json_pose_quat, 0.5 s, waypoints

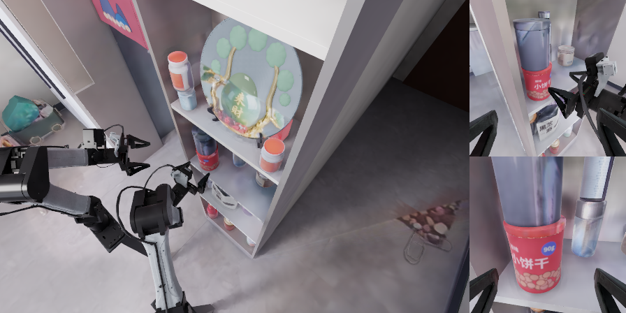R 384 112 89, 99 14 -2, 14 -99 0, 98. L 275 260 186, 77 -60 -19, -61 -79 1, 98. Camera 138 -305 921, 40 35 -85, 66 -75 0
{"right": {"position": [0.384, 0.112, 0.089], "rotation": [0.051, -0.712, -0.052, -0.698], "gripper": 0.098}, "left": {"position": [0.275, 0.260, 0.186], "rotation": [0.209, 0.731, -0.248, 0.600], "gripper": 0.098}}

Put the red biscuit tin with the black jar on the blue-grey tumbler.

{"right": {"position": [0.379, 0.128, 0.085], "rotation": [0.040, -0.709, -0.040, -0.703]}}
